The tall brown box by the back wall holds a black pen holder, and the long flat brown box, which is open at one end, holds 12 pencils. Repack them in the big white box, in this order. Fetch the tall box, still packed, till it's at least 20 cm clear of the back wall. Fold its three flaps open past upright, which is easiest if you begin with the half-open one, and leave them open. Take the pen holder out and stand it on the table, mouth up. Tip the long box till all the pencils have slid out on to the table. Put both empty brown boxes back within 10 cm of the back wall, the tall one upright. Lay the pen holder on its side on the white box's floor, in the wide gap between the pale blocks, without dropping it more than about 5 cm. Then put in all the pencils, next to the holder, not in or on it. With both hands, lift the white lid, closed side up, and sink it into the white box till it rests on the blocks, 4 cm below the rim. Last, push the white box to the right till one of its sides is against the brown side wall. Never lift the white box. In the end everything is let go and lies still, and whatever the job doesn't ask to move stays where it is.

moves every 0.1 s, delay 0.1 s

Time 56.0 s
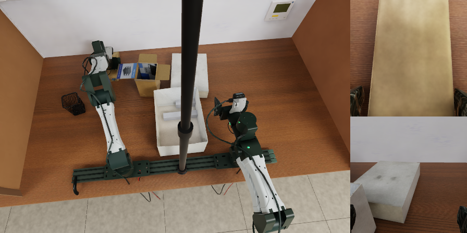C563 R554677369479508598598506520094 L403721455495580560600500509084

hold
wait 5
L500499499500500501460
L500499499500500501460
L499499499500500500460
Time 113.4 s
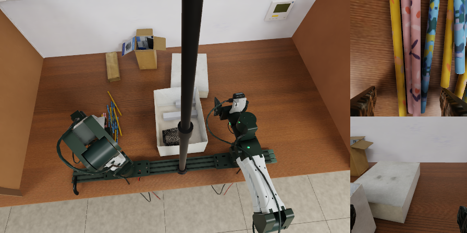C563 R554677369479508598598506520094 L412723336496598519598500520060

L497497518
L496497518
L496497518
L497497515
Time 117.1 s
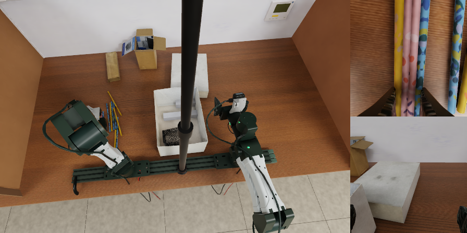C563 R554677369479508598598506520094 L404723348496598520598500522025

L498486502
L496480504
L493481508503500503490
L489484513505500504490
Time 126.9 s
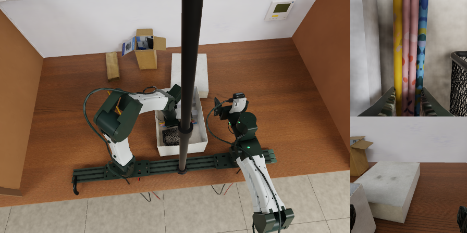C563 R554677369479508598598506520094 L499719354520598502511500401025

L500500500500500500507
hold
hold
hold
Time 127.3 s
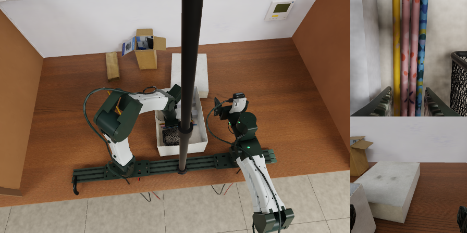C563 R554677369479508598598506520094 L499719354520598502511500401032

hold
hold
L500480500
L499461500
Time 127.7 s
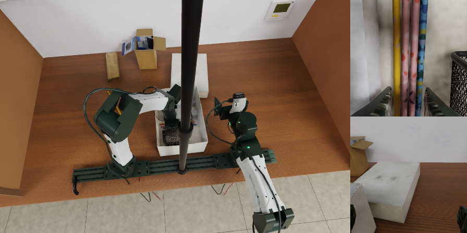C563 R554677369479508598598506520094 L498719353520598501511499401032

L503442505503500498500
L509429513507500494500
L501427518508495494500
L490431520508491495500
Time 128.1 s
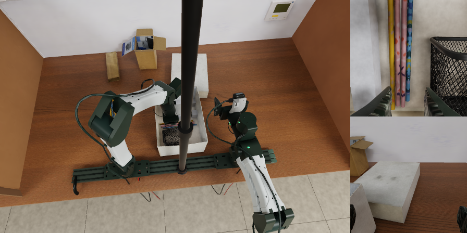C563 R554677369479508598598506520094 L497705352516599497511495401032

L477439523508485496500
L469445527508481496500
L466455526508480497500
L467462525507481497500
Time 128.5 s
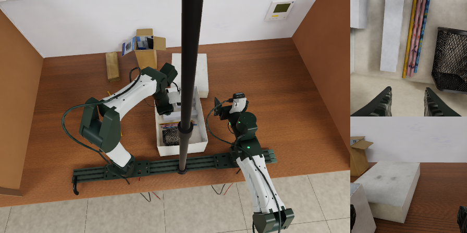C563 R554677369479508598598506520094 L489689357517599502526497403032

L466469523507480497500
L465474523507478497500
L463480522507476497500
L462485522507475498500
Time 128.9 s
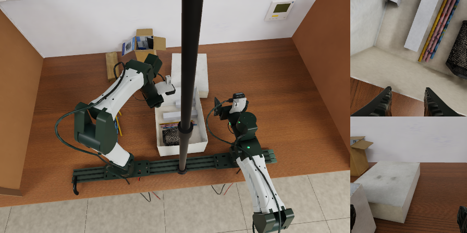C563 R554677369479508598598506520094 L478683363516598508547500412032

L462493520506475498500
L462500520506475498500
L463508518506475498500
L463514514504475498500
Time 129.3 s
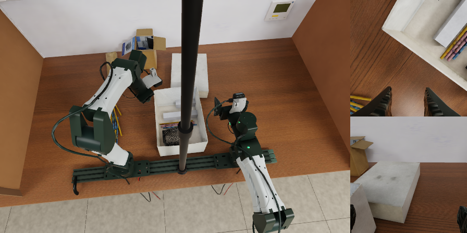C563 R554677369479508598598506520094 L466683370514598516568502427032

L464515513504475498500
L464516513504475498500
L465518513504475499500
L465520513503475499500
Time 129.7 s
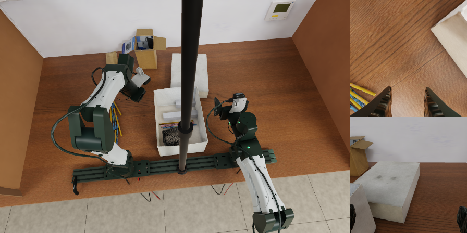C563 R554677369479508598598506520094 L455689375511597524585504447032

L465522513502474499500
L464525513501474498500
L464527512500474498500
L464526512500474498500
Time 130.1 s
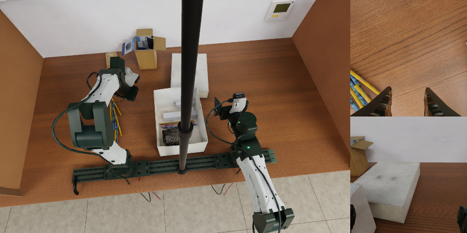C563 R554677369479508598598506520094 L444696381506595530596504471032

L464525512501474499500
L464524513501473499500
L463523512501473499500
L462523513501473499500
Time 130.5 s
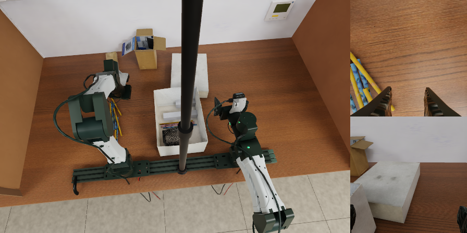C563 R554677369479508598598506520094 L434703387499594533600502496032

L461521514502472499500
L461518516503472500500
L461514519504472500500
L462509521505474500500
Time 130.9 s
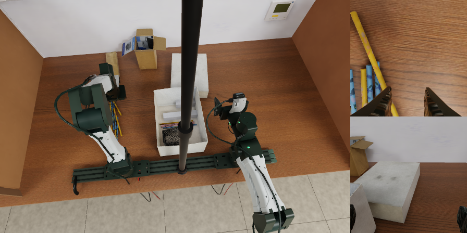C563 R554677369479508598598506520094 L423712390492595531597501523032

L468502520505479501500
L473501517505482501500
L476501516505485502500
L477502515505487502500
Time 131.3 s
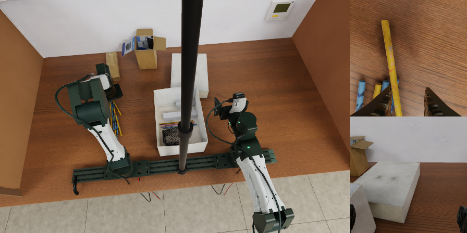C563 R554677369479508598598506520094 L416717394486594530591500542032

L479501513504488502500
L482498511504491502500
L486498510504494502500
L488499509504496502500
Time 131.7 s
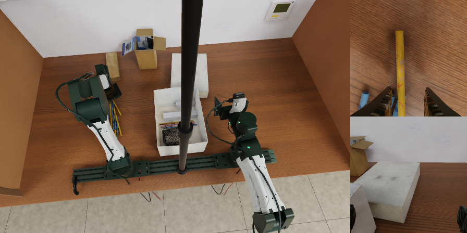C563 R554677369479508598598506520094 L412719396484594530587499550032

L489502508503497502500
L490504506502497502500
L490505505502497502500
L490502504502498502500
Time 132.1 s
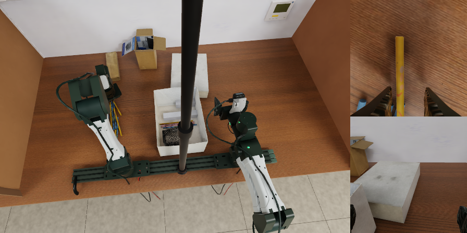C563 R554677369479508598598506520094 L412721397483594531586499551032

L491500503501498502500
L492499501
L492499502
L491498502
L492498502
L493498502
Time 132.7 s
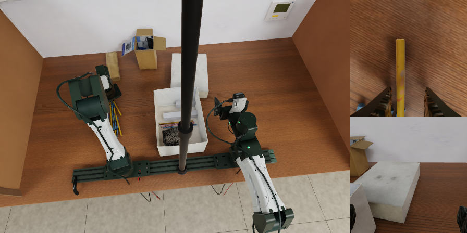C563 R554677369479508598598506520094 L411722397482593531586499552032

L495498503
L497498503
L498498502
L499498503
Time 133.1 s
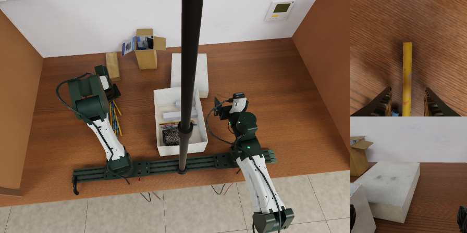C563 R554677369479508598598506520094 L410722397481593531585500553032

L499498503
L500498502
hold
hold
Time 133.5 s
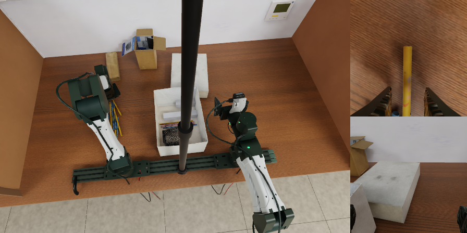C563 R554677369479508598598506520094 L409722398481593531585500553032

hold
L500500500500500500468
L500500500500500500468
L500500500500500500490
L500500500500500500495
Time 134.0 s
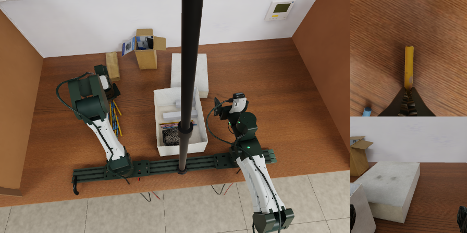C563 R554677369479508598598506520094 L409722398481593531585500553006

L500500500500500500495
L500500500500500500495
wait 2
L515485493501508500495
L530470487502516499495
L542456479502523499495
L553446477503528499495
L558446477503531498495
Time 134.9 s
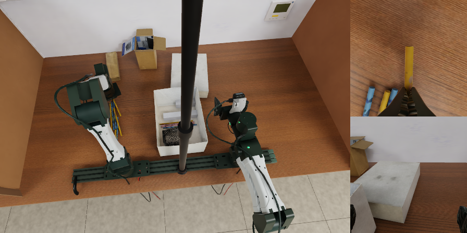C563 R554677369479508598598506520094 L415713394483592534590500544006

L558451474501532498495
L557454472500532498495
L557453473500532499495
L556448476501532499495
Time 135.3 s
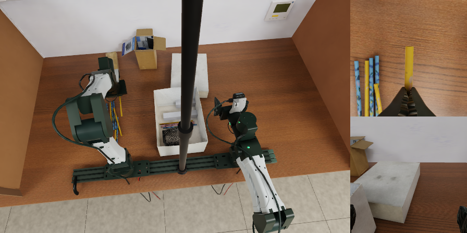C563 R554677369479508598598506520094 L431697387495593536599499517006

L555441481503531499495
L553441483504531499495
L552445482503530500495
L548457481501529501495
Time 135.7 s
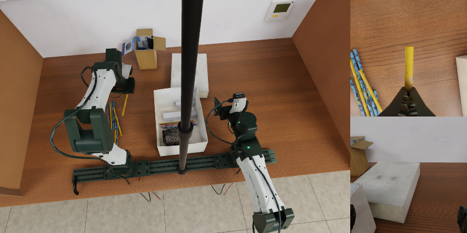C563 R554677369479508598598506520094 L446681381505594533599499488006

L546466481500527501495
L545477480500527501495
L546485479500528500495
L547494478500529499495
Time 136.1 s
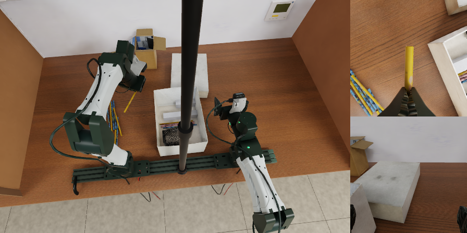C563 R554677369479508598598506520094 L460672376511595529593501463006

L547498477500529499495
L547501476500530498495
L546503475500530497495
L546505475500530497495
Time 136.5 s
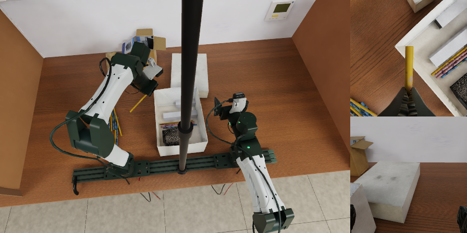C563 R554677369479508598598506520094 L474672372517595526579502439006

L546507474499530496495
L546510473499530496495
L546512472498530496495
L546514471497530497495
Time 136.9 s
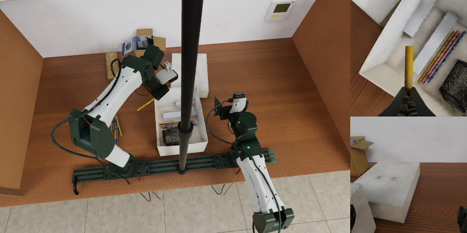C563 R554677369479508598598506520094 L488671368527593523560503420006

L545515470497530497495
L545513471498530497495
L544510471498530496495
L540514473498528496495
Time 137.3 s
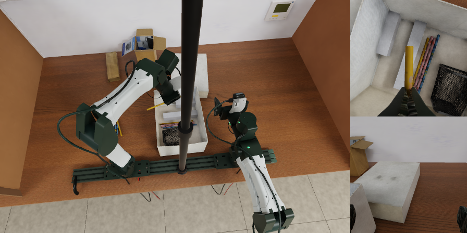C563 R554677369479508598598506520094 L501674362534593514536501407006

L537516477499525495495
L524526482499518496495
L512538483498512498495
L501550482495508501495
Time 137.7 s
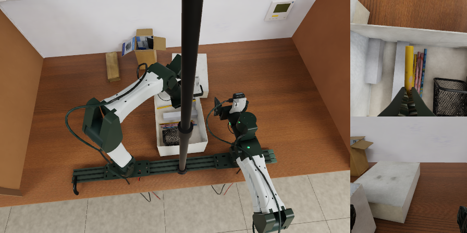C563 R554677369479508598598506520094 L512679360540591511518504402006

L498553482494506502495
L497552482494506502495
L496552482495505502495
L496549482495505502495
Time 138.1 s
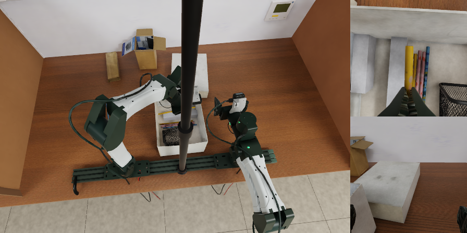C563 R554677369479508598598506520094 L512694360540591510516504401006

L495543483495505502495
L496537483495505502495
L496526484495505502495
L496523484495504502495
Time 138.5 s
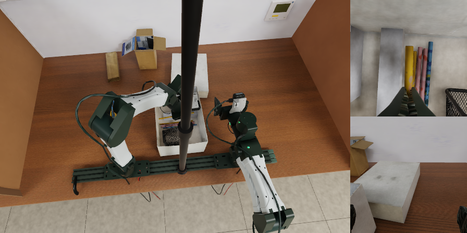C563 R554677369479508598598506520094 L511705359539592509515503401006

L498521485496504501495
L497522485496504501495
L496521484496504501495
L496520484496504501495
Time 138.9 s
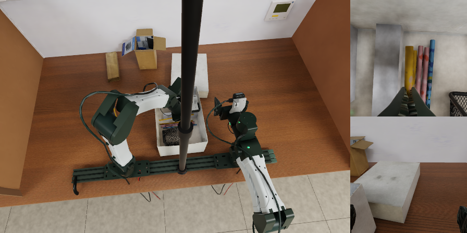C563 R554677369479508598598506520094 L511709360539592509515503401006

L497518484496504501495
L497519484496504501495
L497518484496504501495
L496516483495504501495
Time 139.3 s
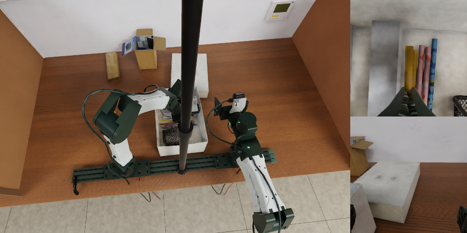C563 R554677369479508598598506520094 L511712360539592509515503401006

L496513484495504501495
L497510484496504501495
L497509484496504501495
L497509485496504500495
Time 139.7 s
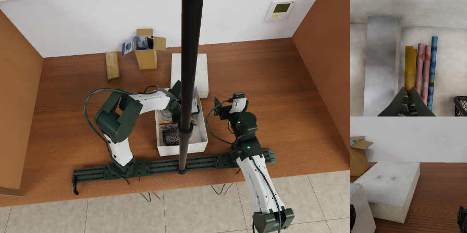C563 R554677369479508598598506520094 L511713359538592508515503401006

L497508485496504500495
L499506487497503500495
L501503491498503500495
L501501494
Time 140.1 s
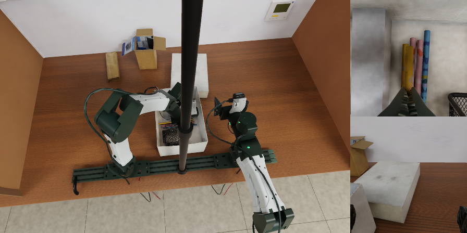C563 R554677369479508598598506520094 L510715357538592505513500401006

L501500497
L500500498
hold
hold
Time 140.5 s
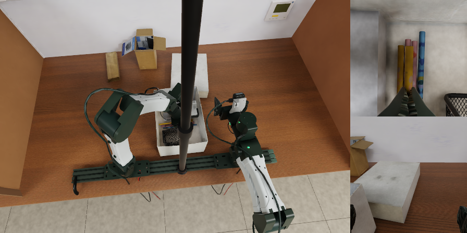C563 R554677369479508598598506520094 L511715356539592504511500401006

hold
L499500499500500500517
L499500499500499500517
L499500500500499500513
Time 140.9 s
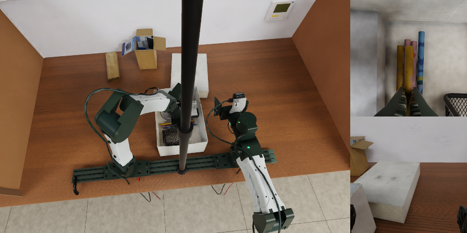C563 R554677369479508598598506520094 L510716356538592504511500401015

hold
hold
hold
L500479501
L499460501
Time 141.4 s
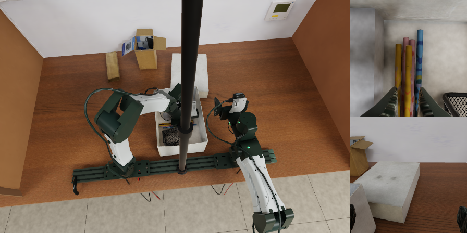C563 R554677369479508598598506520094 L510716355538593503511499401022

L503440507503500498500
L512424517508499493500
L498426521507493493500
L480433520505487495500
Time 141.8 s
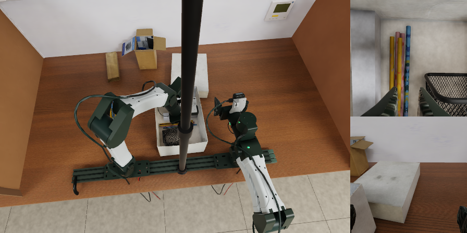C563 R554677369479508598598506520094 L508702352535594499511495401022

L469445522503483497500
L467452524503482496500
L468459523503482496500
L467464521502482497500
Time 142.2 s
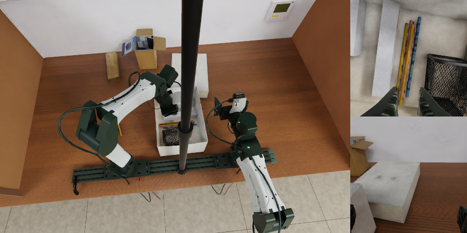C563 R554677369479508598598506520094 L498689355534594503525493404022

L466468521502482496500
L465472521502482496500
L463477520501481496500
L462481519501481496500
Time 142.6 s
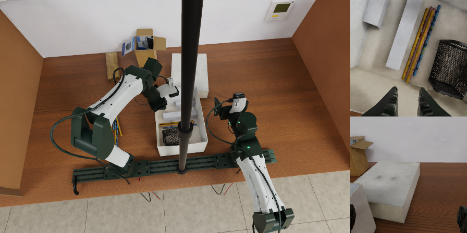C563 R554677369479508598598506520094 L485683359533594506543490410022

L462486519501480497500
L462491518501480497500
L462497516501480498500
L460503514500480499500
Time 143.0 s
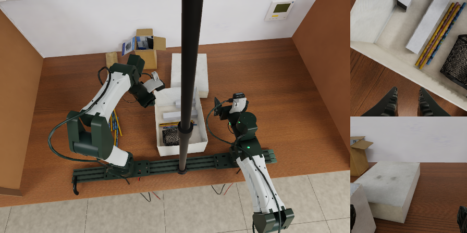C563 R554677369479508598598506520094 L472682364533594511560488421022

L461509512499480500500
L461513512499479500500
L461515512499479501500
L459518512498479502500
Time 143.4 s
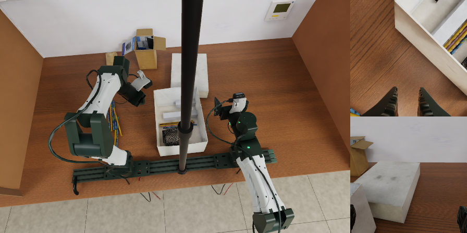C563 R554677369479508598598506520094 L460686367531594515575486435022

L458519512498478504500
L457522512497478505500
L456522511497477505500
L455522511497477505500
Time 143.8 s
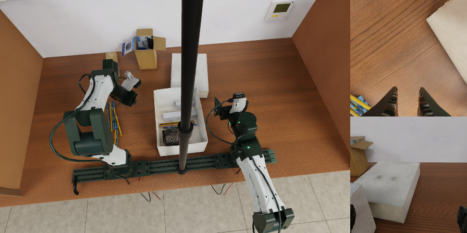C563 R554677369479508598598506520094 L449691370525595521587487452022

L454521510497476506500
L454521510497476506500
L453520509496476506500
L452519509496475506500
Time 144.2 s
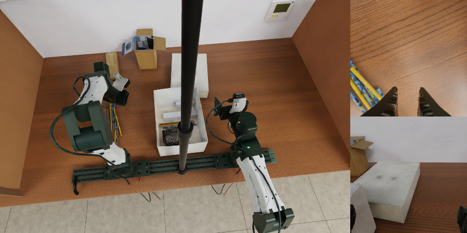C563 R554677369479508598598506520094 L436697374517596524596490472022

L452518510497475507500
L451516512498475507500
L454514512498477506500
L457511512498479506500
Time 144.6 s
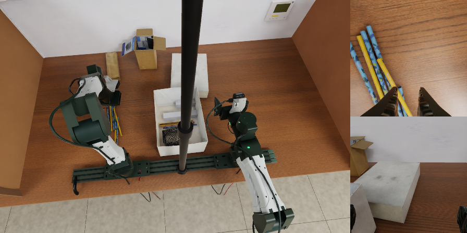C563 R554677369479508598598506520094 L424704375508597522600493494022

L461505514500482506500
L470498514502486505500
L472497513502488505500
L474498513503489505500
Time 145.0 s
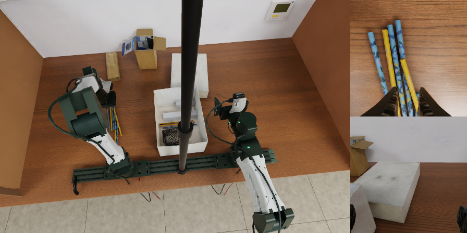C563 R554677369479508598598506520094 L417708376503598519600495509022

L473499513502489504500
L475499511502490504500
L476499511502491504500
L477498511502492504500
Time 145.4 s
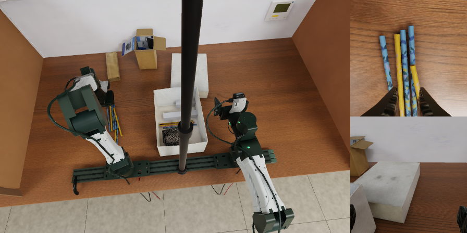C563 R554677369479508598598506520094 L414710377501598519599496515022

L477498511502492504500
L477498511502492504500
L480496510502493504500
L482495510502494504500
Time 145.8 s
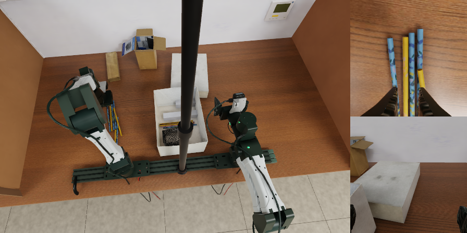C563 R554677369479508598598506520094 L412711378500598518598496519022

L483494510503495504500
L484495509503495504500
L484495508502496504500
L485495507502496504500
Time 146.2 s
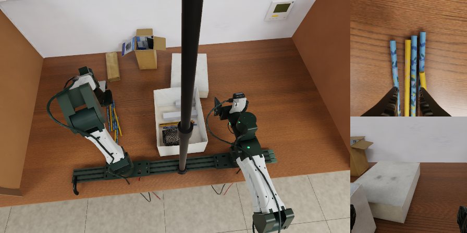C563 R554677369479508598598506520094 L411711379499598519598497521022

L487496506502497503500
L492498504501498502500
L496499502
hold
